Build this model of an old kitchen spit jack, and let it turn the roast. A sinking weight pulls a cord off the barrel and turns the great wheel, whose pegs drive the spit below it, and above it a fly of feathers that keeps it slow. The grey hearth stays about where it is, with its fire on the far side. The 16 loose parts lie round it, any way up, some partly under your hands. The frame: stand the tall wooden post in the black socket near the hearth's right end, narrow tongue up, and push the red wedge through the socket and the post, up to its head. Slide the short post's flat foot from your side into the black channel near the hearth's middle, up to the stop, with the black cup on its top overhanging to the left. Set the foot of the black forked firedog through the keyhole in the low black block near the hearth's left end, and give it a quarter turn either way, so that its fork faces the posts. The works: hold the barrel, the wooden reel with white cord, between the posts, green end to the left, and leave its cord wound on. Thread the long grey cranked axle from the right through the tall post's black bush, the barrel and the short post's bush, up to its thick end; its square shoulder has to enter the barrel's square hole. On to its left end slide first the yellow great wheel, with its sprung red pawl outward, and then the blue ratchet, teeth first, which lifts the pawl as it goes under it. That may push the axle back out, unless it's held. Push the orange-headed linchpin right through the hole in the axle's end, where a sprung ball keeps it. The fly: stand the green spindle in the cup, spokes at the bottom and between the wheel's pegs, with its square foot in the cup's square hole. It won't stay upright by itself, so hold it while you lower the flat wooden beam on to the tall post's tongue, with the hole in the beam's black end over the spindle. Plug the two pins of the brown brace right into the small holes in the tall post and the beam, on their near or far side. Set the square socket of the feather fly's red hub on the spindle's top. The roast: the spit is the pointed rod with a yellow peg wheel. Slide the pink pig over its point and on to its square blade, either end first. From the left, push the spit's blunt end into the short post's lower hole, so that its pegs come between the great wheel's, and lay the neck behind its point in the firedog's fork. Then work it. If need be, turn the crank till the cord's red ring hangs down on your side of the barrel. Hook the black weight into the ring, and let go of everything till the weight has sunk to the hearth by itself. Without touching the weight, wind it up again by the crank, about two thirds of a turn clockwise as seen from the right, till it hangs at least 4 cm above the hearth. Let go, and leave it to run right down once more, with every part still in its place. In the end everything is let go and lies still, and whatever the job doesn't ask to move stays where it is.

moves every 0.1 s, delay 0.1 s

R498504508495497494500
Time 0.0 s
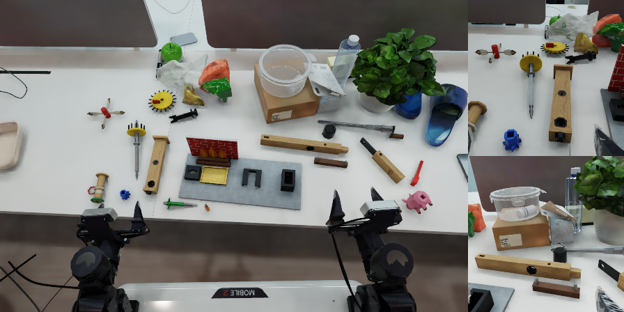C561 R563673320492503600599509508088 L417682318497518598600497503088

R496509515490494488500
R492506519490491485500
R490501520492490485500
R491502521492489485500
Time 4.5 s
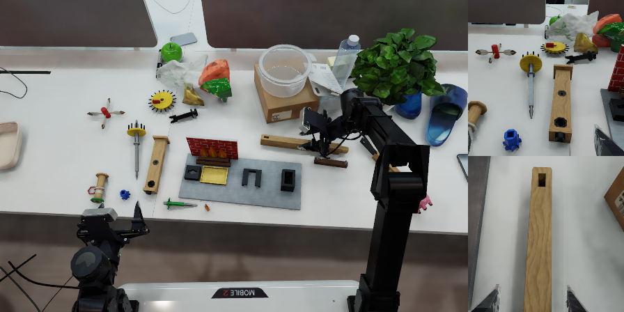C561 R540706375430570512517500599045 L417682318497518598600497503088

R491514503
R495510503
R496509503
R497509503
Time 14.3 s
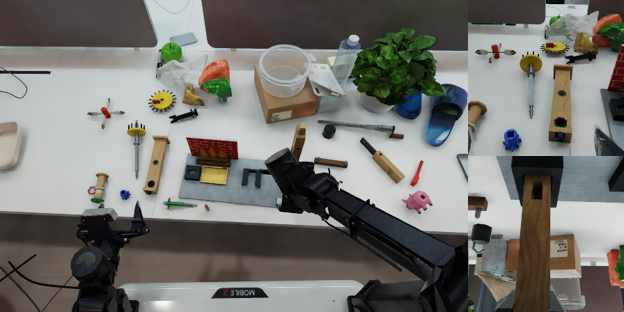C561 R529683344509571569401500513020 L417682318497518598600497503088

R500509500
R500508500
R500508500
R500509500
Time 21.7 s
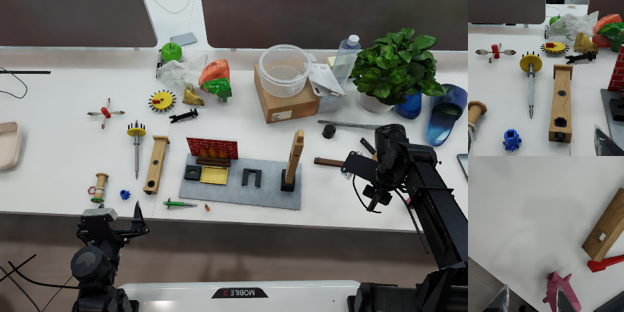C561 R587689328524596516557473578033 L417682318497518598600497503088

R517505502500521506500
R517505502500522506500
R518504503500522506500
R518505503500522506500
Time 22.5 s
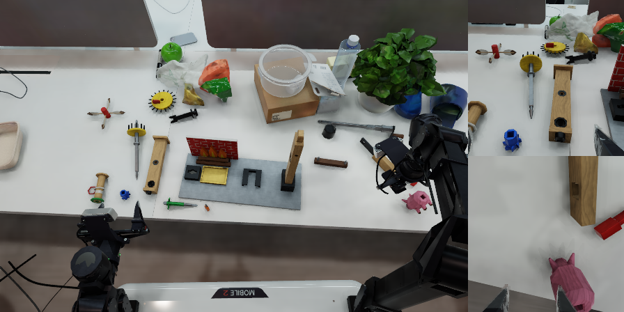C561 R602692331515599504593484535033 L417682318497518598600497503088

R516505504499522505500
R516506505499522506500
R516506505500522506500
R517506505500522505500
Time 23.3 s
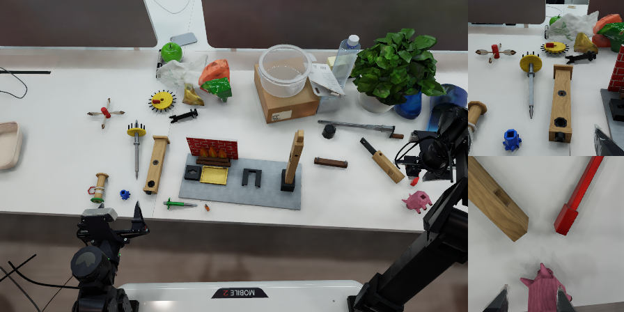C561 R616697336504600497598495480033 L417682318497518598600497503088

R513506508499519504500
R510505507499515504500
R507503506499512503500
R505503505499509503500
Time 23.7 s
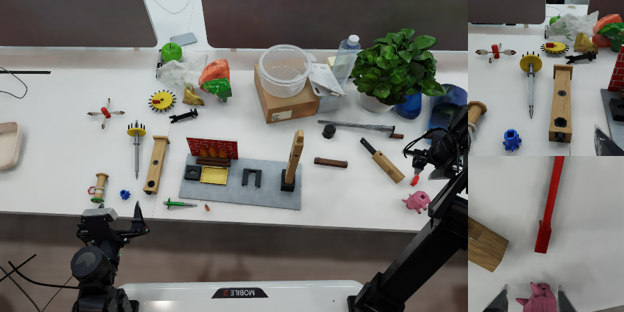C561 R622700339499600495591499459033 L417682318497518598600497503088

R504503504500507502500
R503503504500507502500
R504502504500507502500
R504502504499506502500
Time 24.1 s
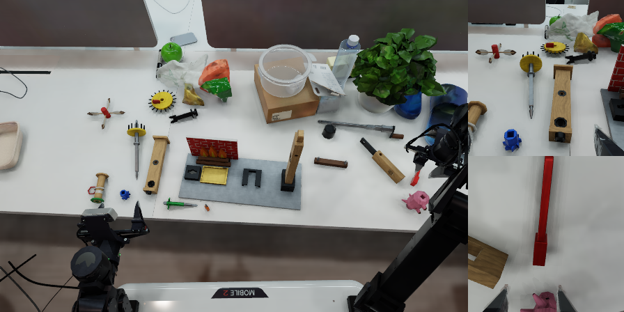C561 R624701342497600495587500451033 L417682318497518598600497503088

R503502503499505502500
R501501501499503501500
hold
hold
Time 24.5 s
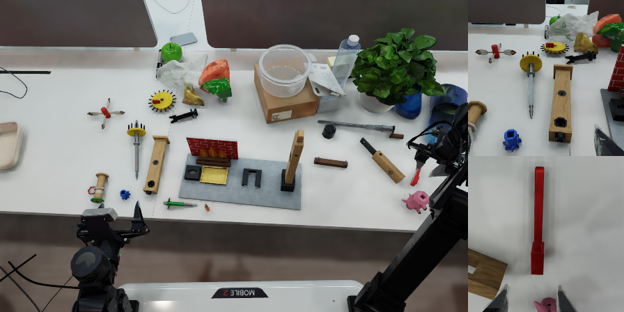C561 R625702343495600494584501446033 L417682318497518598600497503088

hold
hold
R498510499500500499500
R498518498500501498500
R500520499500501497500
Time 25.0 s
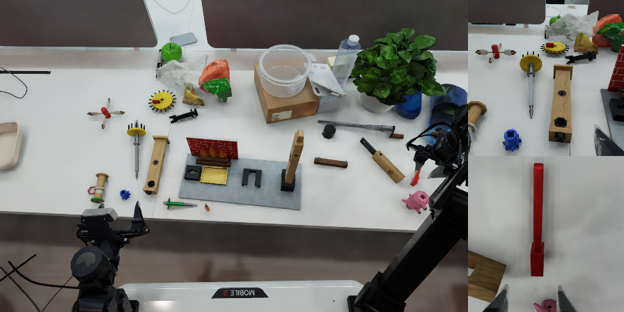C561 R624704342495600493584501446033 L417682318497518598600497503088

R501514502501500496500
R501510502501500496500
R501505501501500497500
R501503501
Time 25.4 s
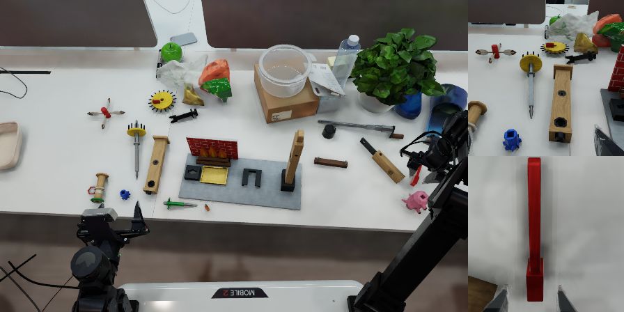C561 R624711342497600493584499445033 L417682318497518598600497503088

R501504501
R501505501
R501506501
R500507500
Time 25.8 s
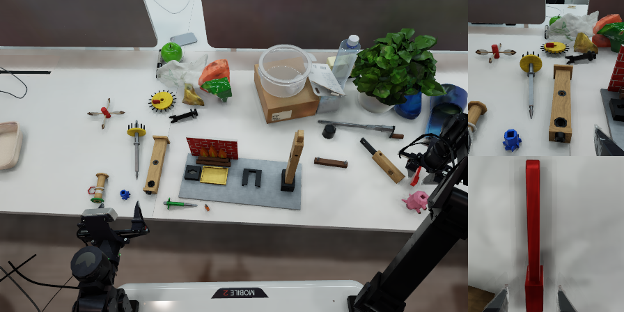C561 R624713342498600494583498445033 L417682318497518598600497503088

R500507499
R501504500499500499467
R501501501499500499467
R500500500500499499481
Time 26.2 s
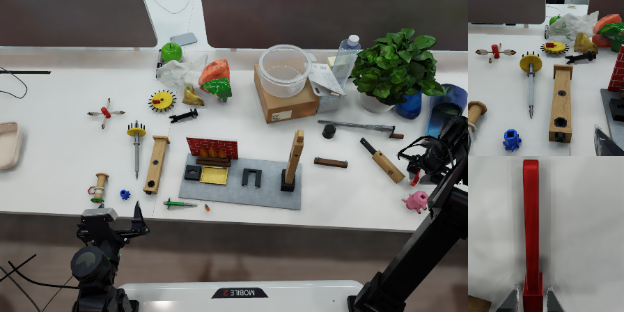C561 R624714342498600494583498445016 L417682318497518598600497503088

R500500499500499500489
R500500500500499500489
R500500500500500499489
hold
hold
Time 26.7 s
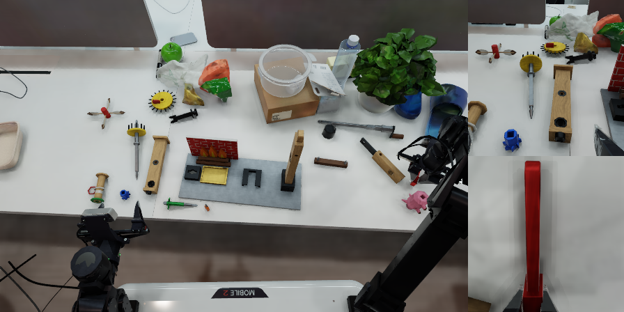C561 R624715342499600494583497445012 L417682318497518598600497503088

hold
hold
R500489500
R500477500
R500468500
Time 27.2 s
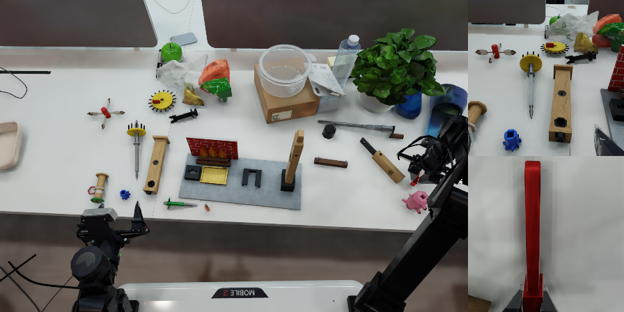C561 R624713342499600493583497445012 L417682318497518598600497503088

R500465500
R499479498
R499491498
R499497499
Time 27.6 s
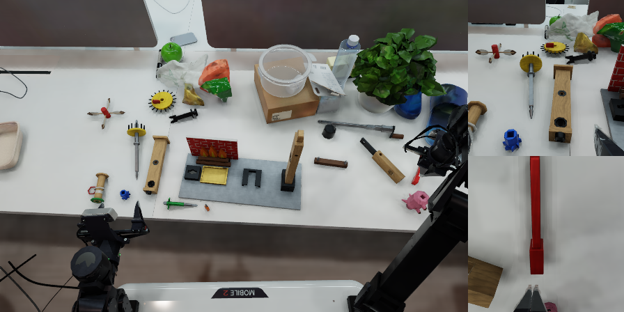C561 R624704342499600494583497445000 L417682318497518598600497503088

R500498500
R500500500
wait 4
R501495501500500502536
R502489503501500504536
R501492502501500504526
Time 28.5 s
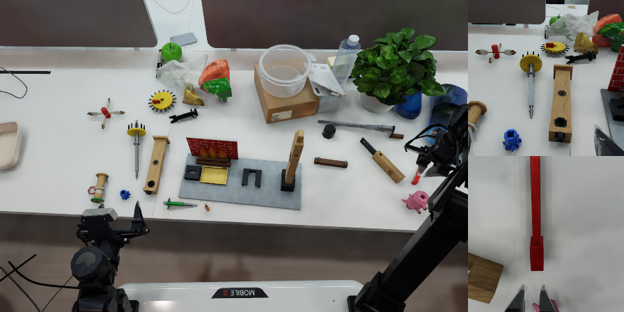C561 R624702342499600494583498445019 L417682318497518598600497503088

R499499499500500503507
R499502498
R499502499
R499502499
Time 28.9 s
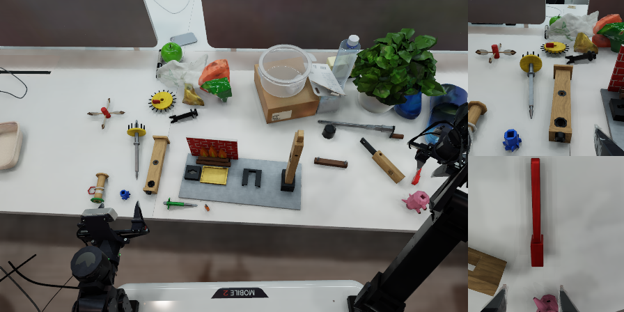C561 R625701343497600495583500445035 L417682318497518598600497503088

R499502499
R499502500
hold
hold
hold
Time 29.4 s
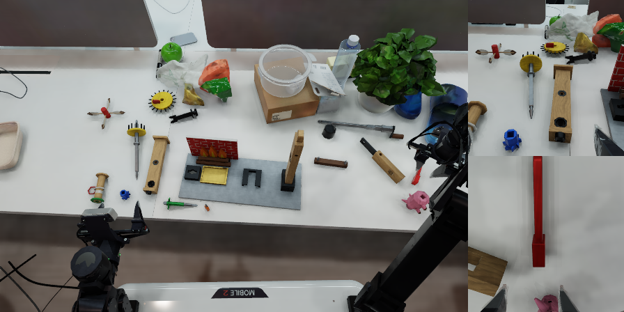C561 R625701342496600495583500445035 L417682318497518598600497503088

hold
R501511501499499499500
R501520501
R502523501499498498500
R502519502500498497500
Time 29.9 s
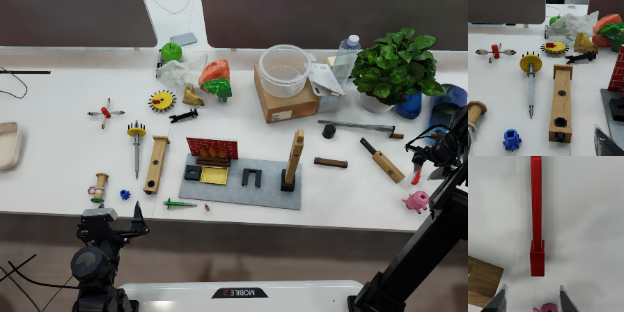C561 R625706342496600493584500445035 L417682318497518598600497503088

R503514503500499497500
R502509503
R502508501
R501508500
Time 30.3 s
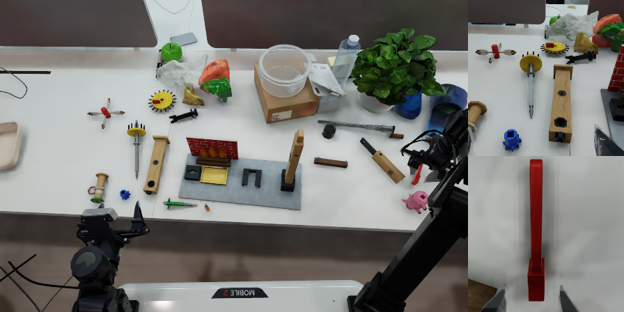C561 R625710343497600493584499446035 L417682318497518598600497503088

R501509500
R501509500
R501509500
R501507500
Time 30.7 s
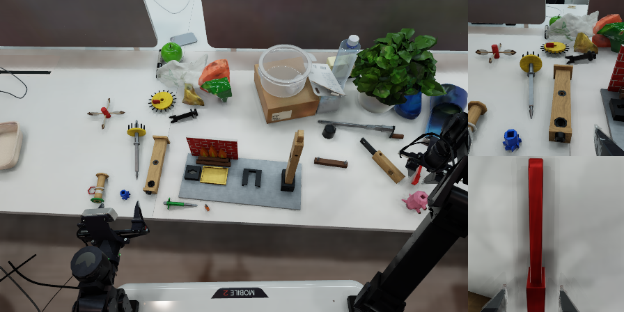C561 R625713343497600493584499446035 L417682318497518598600497503088

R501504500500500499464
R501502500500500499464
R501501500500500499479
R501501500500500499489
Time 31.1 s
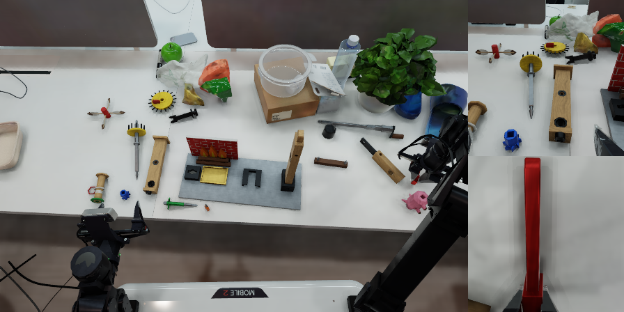C561 R625715343498600493584499446012 L417682318497518598600497503088

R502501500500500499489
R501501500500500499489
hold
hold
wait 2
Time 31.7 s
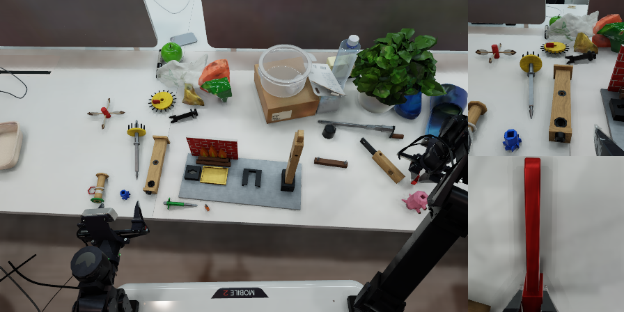C561 R625715343498600494584498446012 L417682318497518598600497503088

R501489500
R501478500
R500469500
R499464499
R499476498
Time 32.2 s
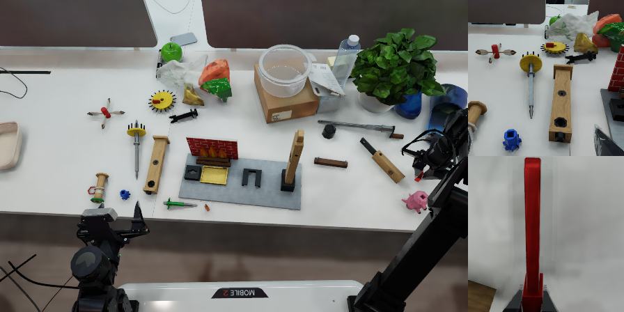C561 R625708343498600493584498446012 L417682318497518598600497503088

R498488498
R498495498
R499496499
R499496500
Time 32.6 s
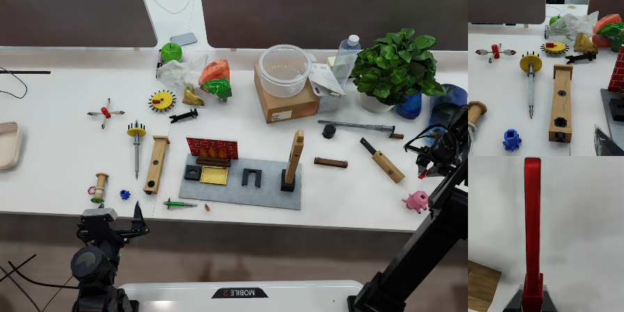C561 R625705343498600493584498446012 L417682318497518598600497503088

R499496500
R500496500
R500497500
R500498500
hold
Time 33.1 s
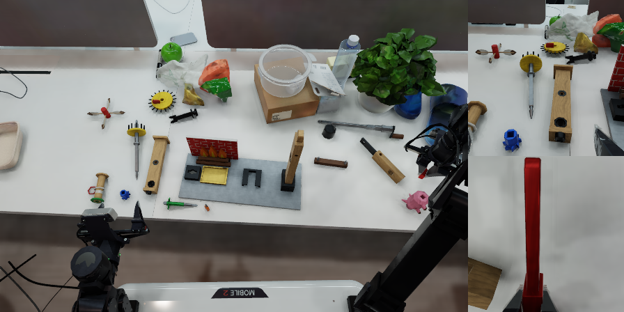C561 R625704343498600493584498446012 L417682318497518598600497503088

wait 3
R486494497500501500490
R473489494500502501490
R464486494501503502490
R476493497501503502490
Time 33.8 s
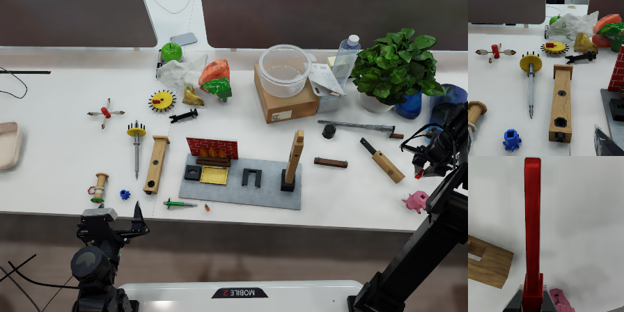C561 R619701341499600493584498446012 L417682318497518598600497503088

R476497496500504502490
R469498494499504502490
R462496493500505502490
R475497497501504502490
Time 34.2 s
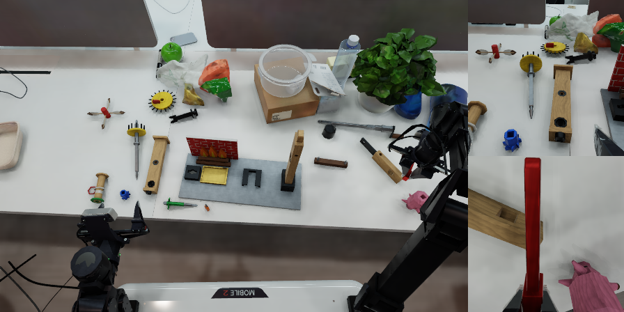C561 R608698339497600493582499443012 L417682318497518598600497503088

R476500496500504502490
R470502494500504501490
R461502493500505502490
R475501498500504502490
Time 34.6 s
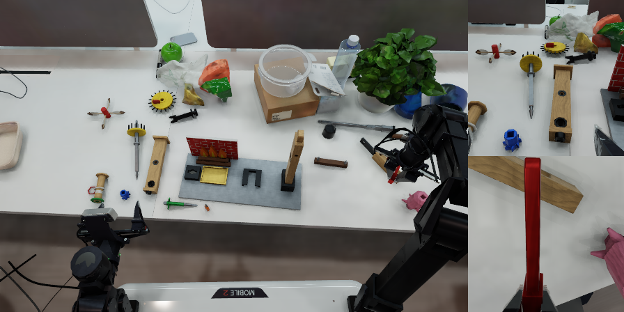C561 R597697336495600493580500440012 L417682318497518598600497503088

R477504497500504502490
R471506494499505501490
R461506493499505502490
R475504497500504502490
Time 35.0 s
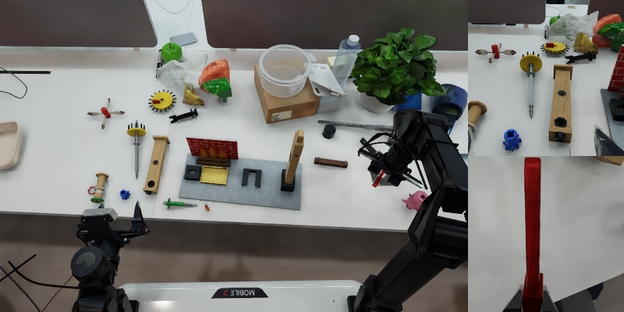C561 R586698334494600493578500437012 L417682318497518598600497503088

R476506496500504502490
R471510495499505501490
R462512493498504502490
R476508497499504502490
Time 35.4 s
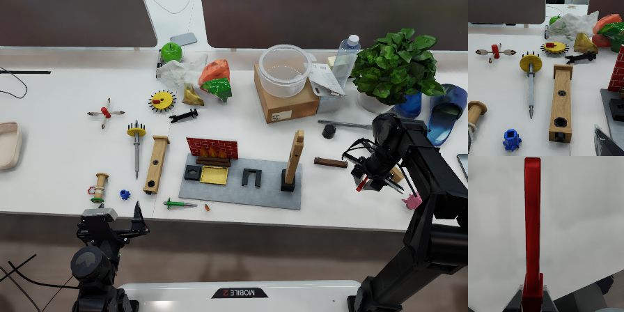C561 R575700331492599492575501434012 L417682318497518598600497503088

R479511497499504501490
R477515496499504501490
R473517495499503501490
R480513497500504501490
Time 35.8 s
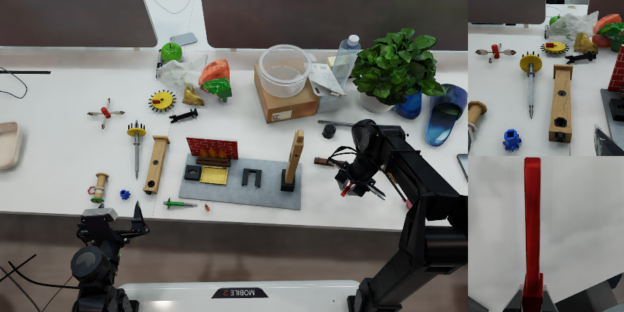C561 R566704329491599491573500432012 L417682318497518598600497503088

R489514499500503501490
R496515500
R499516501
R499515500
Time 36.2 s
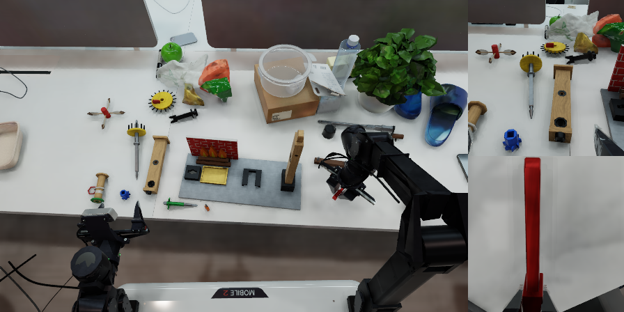C561 R562708329490599492571501430012 L417682318497518598600497503088

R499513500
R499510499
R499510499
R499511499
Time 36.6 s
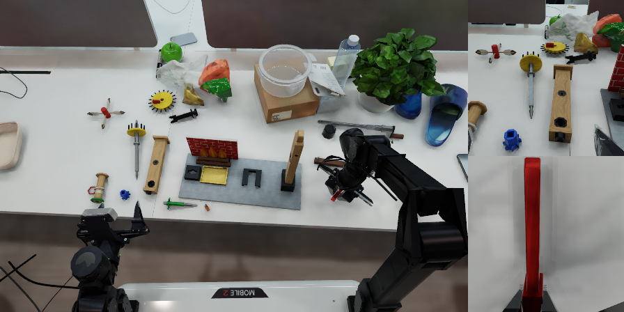C561 R562711329490599492571501430012 L417682318497518598600497503088

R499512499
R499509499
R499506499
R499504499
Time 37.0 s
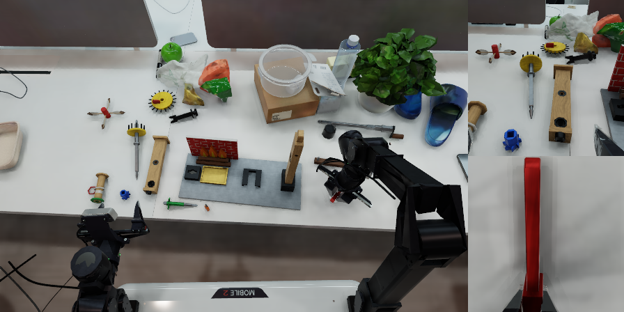C561 R562713329490599492571501430012 L417682318497518598600497503088

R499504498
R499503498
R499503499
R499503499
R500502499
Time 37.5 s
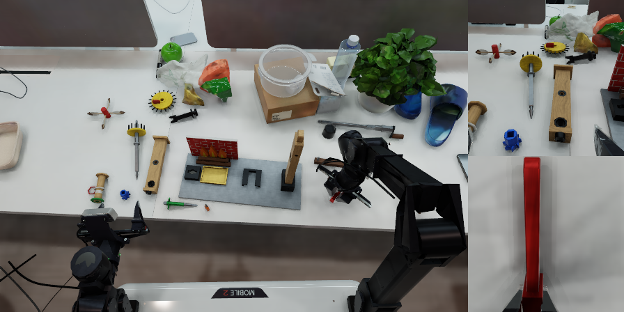C561 R562714329490599492571501430012 L417682318497518598600497503088

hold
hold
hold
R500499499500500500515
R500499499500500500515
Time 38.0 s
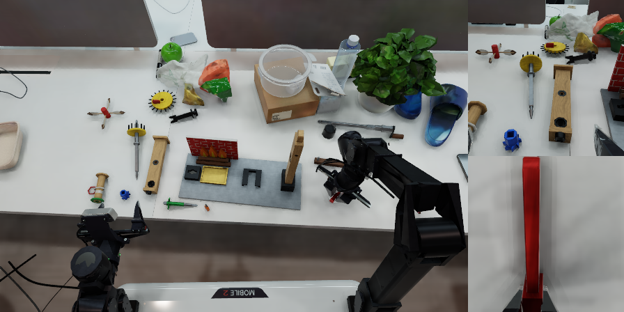C561 R562715329490599492571501430013 L417682318497518598600497503088

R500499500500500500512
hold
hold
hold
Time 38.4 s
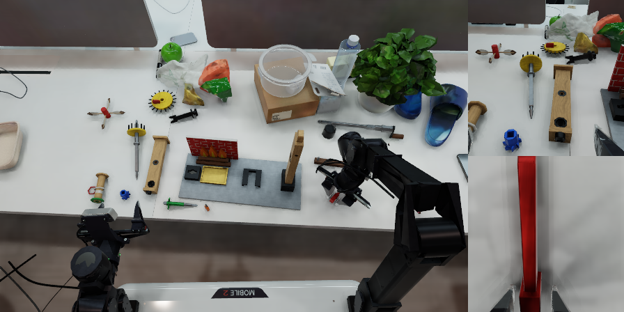C561 R562715329490599491571501430025 L417682318497518598600497503088

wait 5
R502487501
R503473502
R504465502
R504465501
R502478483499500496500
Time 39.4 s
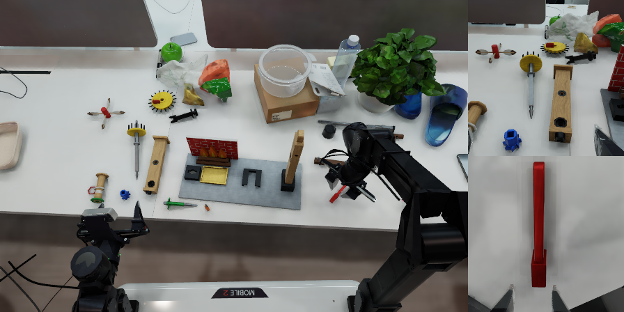C561 R563706331489599492570502429025 L417682318497518598600497503088

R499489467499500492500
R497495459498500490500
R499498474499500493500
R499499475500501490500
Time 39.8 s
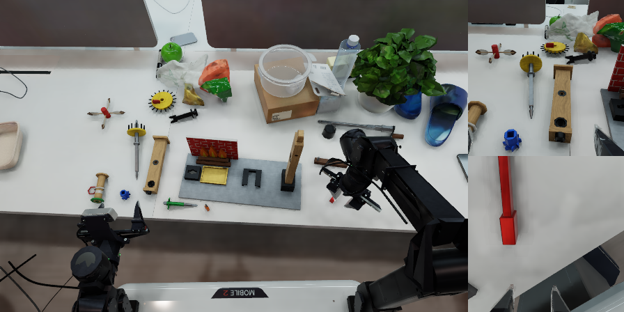C561 R562700320498600491571495430025 L417682318497518598600497503088

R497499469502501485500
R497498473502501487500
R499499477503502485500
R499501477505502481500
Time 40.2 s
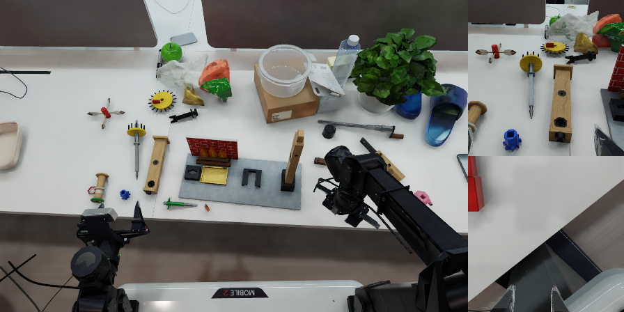C561 R561699310513599493571486431025 L417682318497518598600497503088

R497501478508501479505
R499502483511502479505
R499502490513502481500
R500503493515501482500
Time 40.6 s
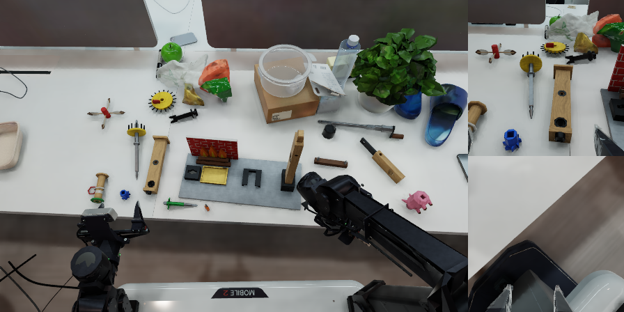C561 R559700303534594502568477430029 L417682318497518598600497503088

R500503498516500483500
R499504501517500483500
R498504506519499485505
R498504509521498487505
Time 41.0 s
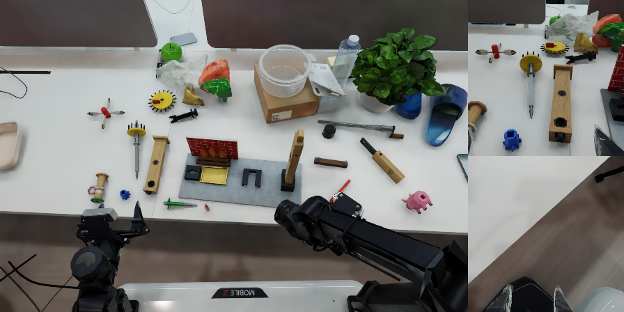C561 R558701301555581521564476427031 L417682318497518598600497503088

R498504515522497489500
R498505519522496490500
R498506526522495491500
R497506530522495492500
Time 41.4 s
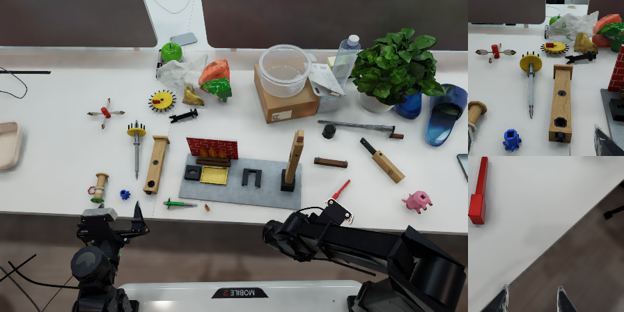C561 R556704306563565542565485425034 L417682318497518598600497503088

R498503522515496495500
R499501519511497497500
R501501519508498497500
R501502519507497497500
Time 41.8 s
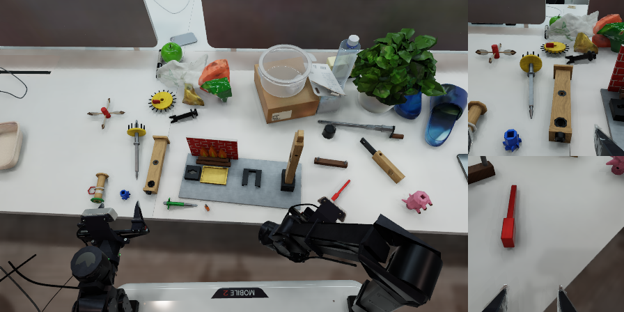C561 R555706314564554555567496426034 L417682318497518598600497503088

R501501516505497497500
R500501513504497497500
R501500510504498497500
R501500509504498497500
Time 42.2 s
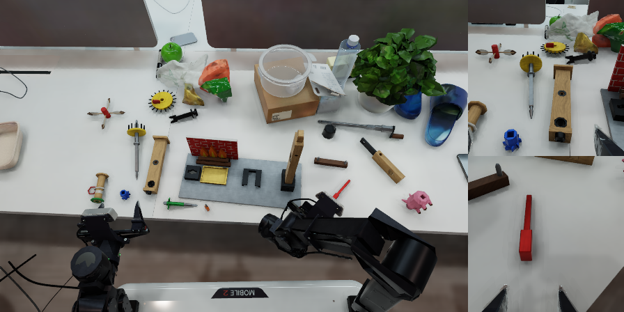C561 R555707319563550559568500427034 L417682318497518598600497503088

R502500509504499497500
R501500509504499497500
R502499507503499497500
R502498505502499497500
